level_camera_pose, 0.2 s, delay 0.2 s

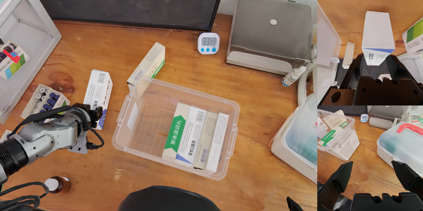R 306 533 -10, -19 59 78, 98 8 17, 82. L -181 630 215, 6 81 58, -99 -3 15, 45. Camera 722, 0 94 33, 100 0 0
R576633247481559578598508517082 L455658304506581558401497515045

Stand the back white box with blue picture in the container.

L456659301508581558401500514000
